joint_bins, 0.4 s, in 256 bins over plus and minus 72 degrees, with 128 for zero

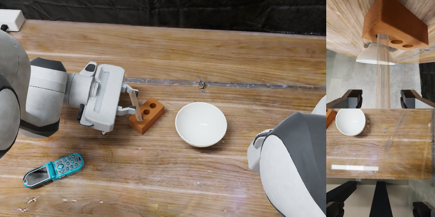R joints 1 -39 0 -158 0 119 45, 330 -242 319, 0 0 -100, 2 -100 0, 78. L joints 0 45 3 -102 -82 96 8, 604 85 114, -2 -98 -20, 100 0 -7, 43. Camera 111 -32 794, 57 4 -82, 7 -100 0

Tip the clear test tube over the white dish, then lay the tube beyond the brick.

128 128 128 128 128 128 128 255 129 128 127 128 128 128 128 76
